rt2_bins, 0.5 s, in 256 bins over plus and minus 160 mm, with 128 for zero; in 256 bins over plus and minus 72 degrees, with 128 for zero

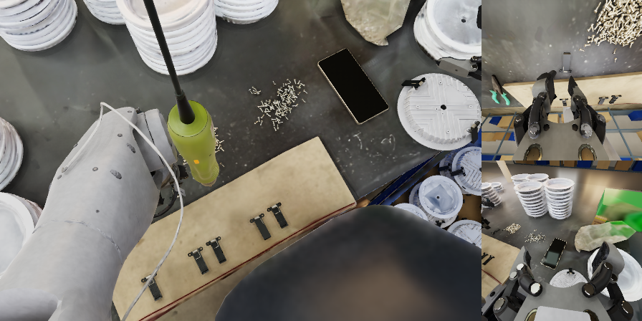R 354 -454 239, 90 36 -23, 37 -93 1, 121. L 401 77 55, 0 0 -100, -12 -99 0, 21. Camera 193 31 791, 25 -14 -96, -48 -88 0

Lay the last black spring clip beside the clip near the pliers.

0 128 128 128 128 128 128 0 135 123 128 128 128 126 211
